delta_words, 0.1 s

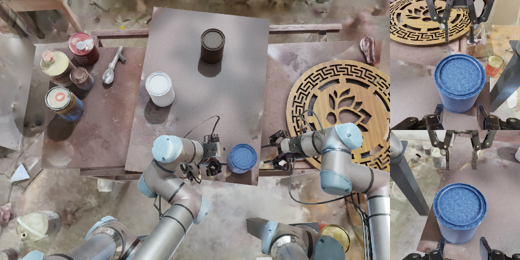R 300 978 153, -50 86 -4, -7 0 100, 50. L 138 983 143, 62 78 4, 7 0 -100, 50. Camera 1171, 4 97 24, 100 -4 0

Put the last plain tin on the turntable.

R left 1 down 20 near 4 tipaway 0 L right 10 down 20 near 3 tipaway 0 open 1
